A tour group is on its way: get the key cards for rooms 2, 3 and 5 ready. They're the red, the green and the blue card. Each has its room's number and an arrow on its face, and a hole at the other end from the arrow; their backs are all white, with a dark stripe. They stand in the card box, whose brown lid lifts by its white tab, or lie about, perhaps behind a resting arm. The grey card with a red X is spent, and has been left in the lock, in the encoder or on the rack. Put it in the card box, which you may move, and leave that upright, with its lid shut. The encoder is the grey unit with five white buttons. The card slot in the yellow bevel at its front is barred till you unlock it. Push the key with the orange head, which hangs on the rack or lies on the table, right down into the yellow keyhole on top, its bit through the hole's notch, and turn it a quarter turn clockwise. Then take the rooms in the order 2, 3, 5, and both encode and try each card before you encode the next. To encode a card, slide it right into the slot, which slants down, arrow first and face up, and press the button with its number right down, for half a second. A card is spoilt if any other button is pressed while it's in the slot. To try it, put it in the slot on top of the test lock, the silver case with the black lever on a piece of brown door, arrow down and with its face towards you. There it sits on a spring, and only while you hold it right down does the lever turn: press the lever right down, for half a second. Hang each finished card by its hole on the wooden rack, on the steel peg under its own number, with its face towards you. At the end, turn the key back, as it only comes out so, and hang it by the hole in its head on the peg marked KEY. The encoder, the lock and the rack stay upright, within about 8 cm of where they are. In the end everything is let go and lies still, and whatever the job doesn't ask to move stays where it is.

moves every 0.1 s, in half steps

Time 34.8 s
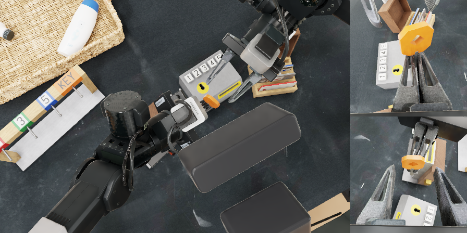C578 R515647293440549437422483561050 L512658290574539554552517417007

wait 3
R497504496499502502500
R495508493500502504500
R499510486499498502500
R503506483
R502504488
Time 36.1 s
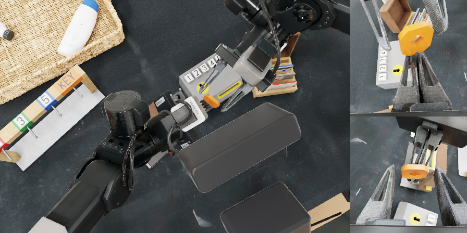C578 R512650290438547437423481561050 L512658290574539554552517416007

R497502498
hold
R500500500500502500460
R500500500500502500460
R501500498500500500464
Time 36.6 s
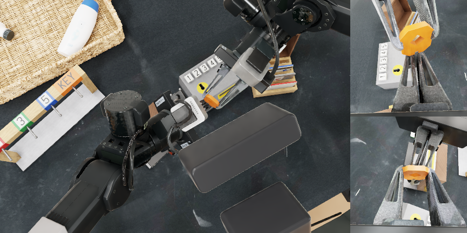C578 R512651289438547437423481561030 L512658290574539554553517417007

R500498500500500500471
R500498500500500500471
R500500500500500500471
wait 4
L500500500500500500514
L500500500500500500512
L500502500500500500509
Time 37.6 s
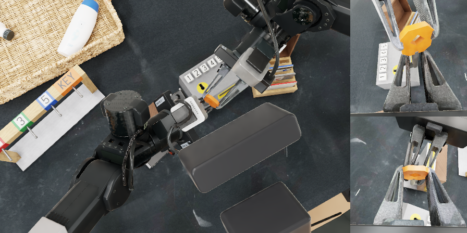C578 R512650289438547437423481561030 L512658290574539554552517417017

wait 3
L493496496
L488494493
R498516512497506496490 L475486484
R497532526497512494490 L461480476
R498552540493518492490 L456486473502498501506
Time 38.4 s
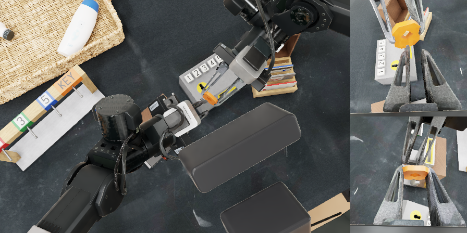C578 R511654292436547439426483565030 L508657287575539553551516416019

R500560546491522488490 L459496475503498499506
R503554540492520489490 L468506480
R501550535493516492490 L461510476502496501500
R501546535493516492490 L456510473
R500544532493514492490 L457510471
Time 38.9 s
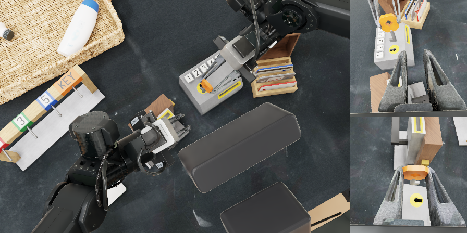C578 R511665301431549447436493577030 L500660281575539553552515416023

R501538526495512493490 L464506478
R500526516497508496490 L475502484
R502520513497506496490 L480502487502496501500
R502518513497506496490 L482502488
R501518514497506496490 L482502488
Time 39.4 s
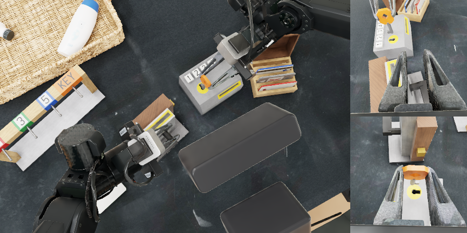C578 R511670305429550450441496581030 L495661277574539554553515417023

R500518512497506496490 L483502490
R500518512497506498490 L484502491
R502518513 L484502491
R503516511497504496490 L484502491502496501500
R501512507 L489500496
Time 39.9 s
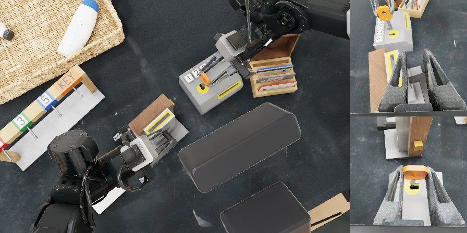C578 R511673307428550452444499583030 L492663275574539555554516417023

R500506504 L492498498
R501504503 L496496500
R501504503 L496496500
R501502503 L496496500
R501502503 L496498500
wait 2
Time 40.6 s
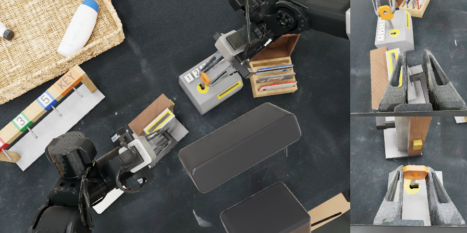C578 R511674308428550452444499583030 L492662275573539556554516418023

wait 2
R500510500
R502518501
R502516501
R500514500
R500514500
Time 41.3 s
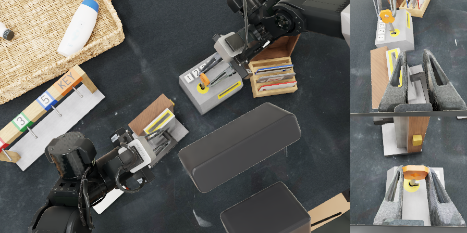C578 R511677308428551452444500583030 L491662275573539556554516418023

R501512498
R501508498
R500506500
R500510500
R501514498
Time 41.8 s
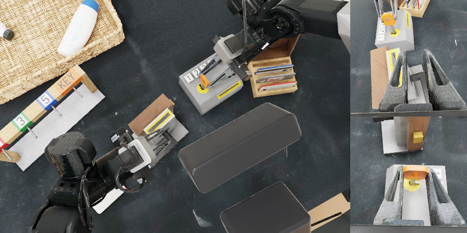C578 R512679308428551452444500583030 L491662275573539556554516418023

R501512498
R500506500
hold
hold
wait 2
R501506498
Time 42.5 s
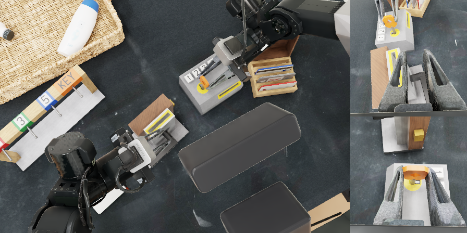C578 R512680308428550452444500583030 L491662275573539556554516418023

R501512498499500497490
R501514498
R500518500
R500520500
R500514500
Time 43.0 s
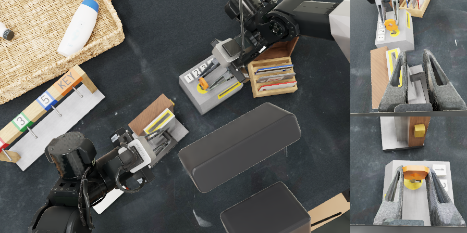C578 R511683308429551452444501583030 L491662275573539556554516418023

R502508501
R502506501
R500506500
R500506500
R500506500
R500506500
R500504500
R501504498
R500504500
R500504500
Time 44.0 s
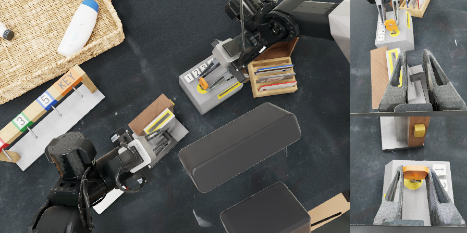C578 R511683308428551452444500583030 L491662275573539556554516418023

R500504500
R500504500
R500504500
R500502500500508500490
R500500500500516500490
R501498498502518501490
R501498498503518502490
R501498498503516502490
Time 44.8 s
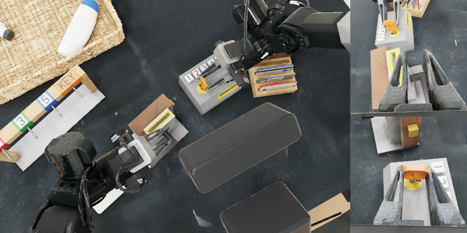C578 R511683308423550461456501590030 L491662275573539556554516418023

R501498498502516501490
R501498498502518501490
R501498498502518501490
R501498498502518501490
R501498498502518501490
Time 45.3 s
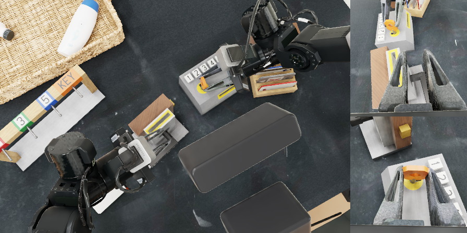C578 R511683308417550474471501596030 L491662275573539556554516418023

R501498498503516499490
R501498498502516501490
R501498498502518501490
R501498498502518501490
R501498498502516501490
